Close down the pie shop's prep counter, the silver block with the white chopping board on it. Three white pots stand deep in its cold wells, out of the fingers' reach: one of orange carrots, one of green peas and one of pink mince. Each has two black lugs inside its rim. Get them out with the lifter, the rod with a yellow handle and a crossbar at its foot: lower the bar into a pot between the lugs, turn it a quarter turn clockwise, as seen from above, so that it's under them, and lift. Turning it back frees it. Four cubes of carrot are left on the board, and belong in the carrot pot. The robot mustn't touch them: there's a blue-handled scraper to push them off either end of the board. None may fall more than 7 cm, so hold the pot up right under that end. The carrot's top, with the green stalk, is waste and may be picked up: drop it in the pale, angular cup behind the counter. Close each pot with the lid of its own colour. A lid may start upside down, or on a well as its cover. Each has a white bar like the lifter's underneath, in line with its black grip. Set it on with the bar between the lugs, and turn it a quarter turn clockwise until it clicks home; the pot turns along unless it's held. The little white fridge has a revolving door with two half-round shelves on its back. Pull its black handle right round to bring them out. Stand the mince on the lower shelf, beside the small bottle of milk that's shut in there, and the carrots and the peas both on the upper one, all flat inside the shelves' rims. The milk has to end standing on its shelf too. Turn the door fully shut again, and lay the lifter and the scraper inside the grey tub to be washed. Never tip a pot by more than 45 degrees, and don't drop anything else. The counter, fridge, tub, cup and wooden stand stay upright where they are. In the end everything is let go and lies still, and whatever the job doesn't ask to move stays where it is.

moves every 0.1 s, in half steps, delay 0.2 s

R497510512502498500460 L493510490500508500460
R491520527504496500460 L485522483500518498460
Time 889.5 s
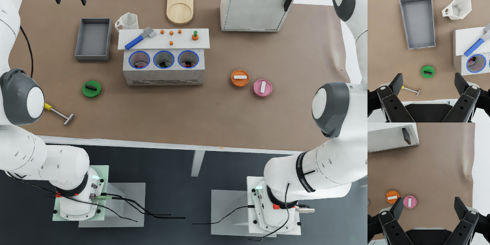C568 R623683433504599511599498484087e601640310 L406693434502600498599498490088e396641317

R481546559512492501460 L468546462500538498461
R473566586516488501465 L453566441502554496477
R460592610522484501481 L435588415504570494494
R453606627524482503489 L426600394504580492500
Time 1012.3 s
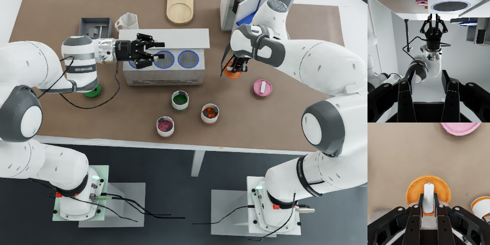C568 R555755409478598498503498400019e593639306 L486713403600500501499500600048e397639310

R373380481503500592490
R373386483503502592490
R375394485503502590490
R379404485503504588490
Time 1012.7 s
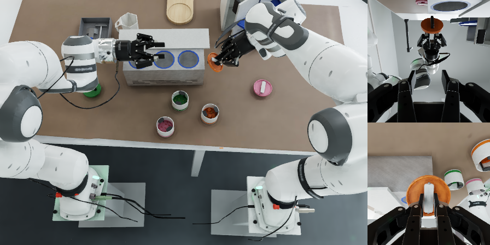C568 R532734406431573496503498400019e596638300 L486713403600500501499500600048e397639310

R389424488503504582490
R401442491502504576490
R416458497502504566490
R426466500503506560490
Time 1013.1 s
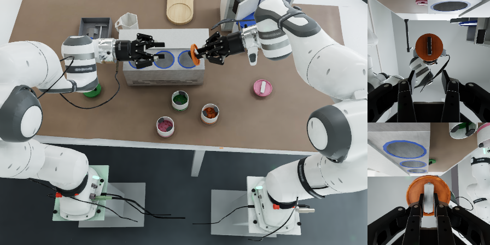C568 R513719403406535496503498400019e595638303 L486713403600500501499500600048e397639310

R446476503503506546490
R464482504504506534490
R482484507503506520490
R494484508505508514490
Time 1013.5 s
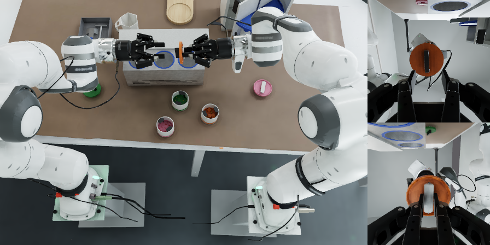C568 R501715402400507495504498400019e592640310 L486713403600500501499500600048e397639310

R501482510504508508490
R500484508506508508490
R500486508506508506490
R500486508504506506490
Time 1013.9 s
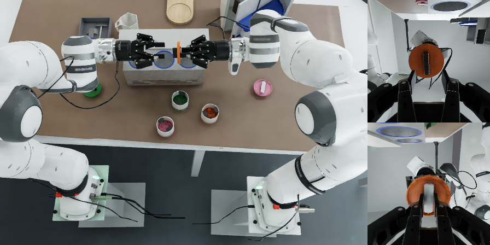C568 R500715402400503495504497400019e591641312 L486713403600500501499500600048e397639310

R502490504504506504490
R502494500
R502496496
R502498494
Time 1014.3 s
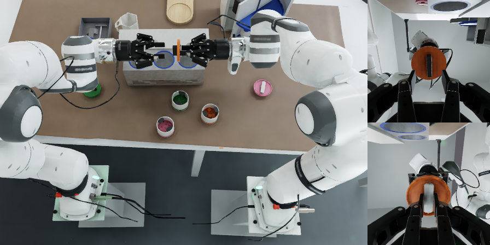C568 R499713403400500498502499400019e591641312 L486713403600500501499500600048e397639310

R502498494
R504498496
R504496498
R504498500
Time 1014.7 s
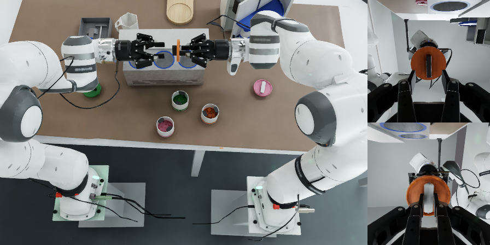C568 R499713403400500498502500400019e591641312 L486713403600500501499500600048e397639310

hold
hold
hold
hold
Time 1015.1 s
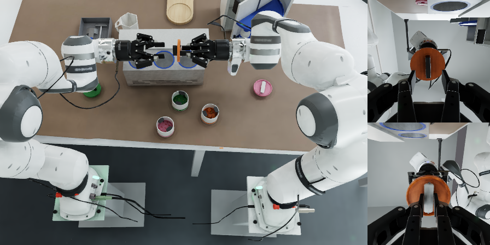C568 R500713402400500499501500400019e592640311 L486713403600500501499500600048e397639310

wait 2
L506502500
L510502499498502500500
L524502501496504498500
L534502504496506498500
L540502508494506498500
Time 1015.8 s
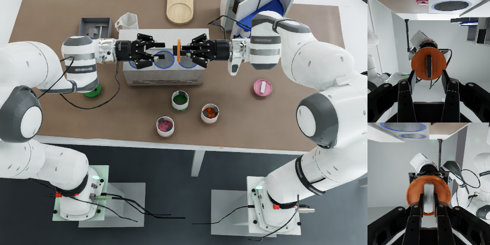C568 R500713402400500499501500400019e592640311 L486713402600500501499500600048e397639310

L545502514494506496500
L543504520494504496500
L539506522494504496500
L537508524492502496500
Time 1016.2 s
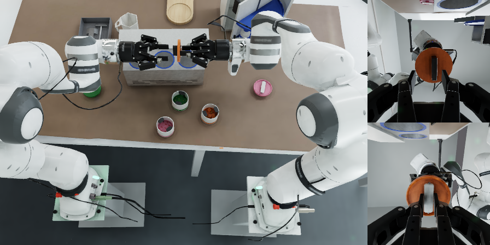C568 R500713402400500499501500400019e592640311 L490713400600500498502500600048e398639310

L537506524494502496500
L537506522494500498500
L533506522494500498500
L531506522
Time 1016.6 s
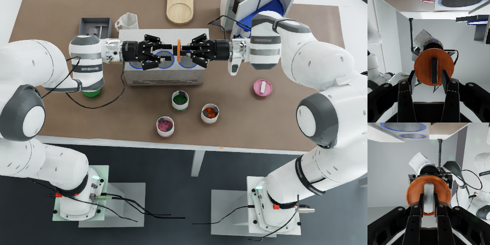C568 R500713402400500499501500400019e592640311 L493713400600499497503500600048e399640312

L531508522
L527508523
L525510523
L523510525
